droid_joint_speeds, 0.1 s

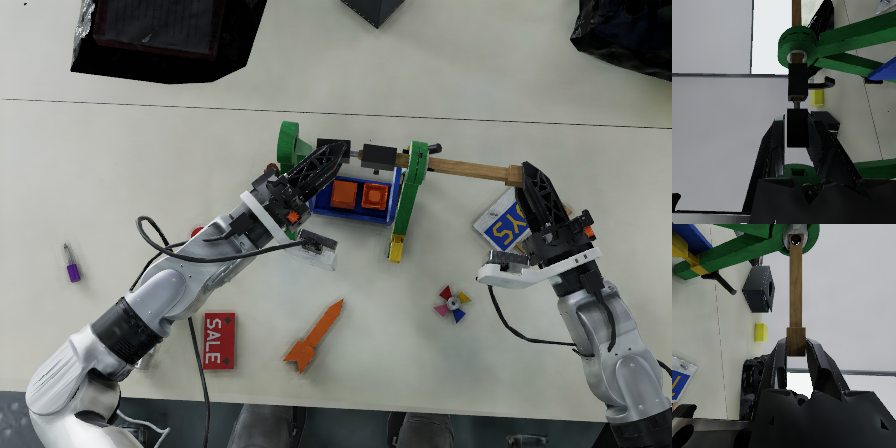R joints -20 -66 16 -13 -24 -3 1, 373 -162 192, 89 45 0, 0 0 100, 18. L joints -45 55 -41 -8 28 -3 0, 375 37 192, 72 -69 2, 2 -1 -100, 19. Camera 145 19 834, 24 2 -97, 10 -100 0

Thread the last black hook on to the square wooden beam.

[0.00, 0.00, 0.00, 0.00, 0.00, 0.00, 0.00, 1.00, -0.03, -0.07, -0.03, -0.03, 0.04, 0.08, -0.04, 1.00]
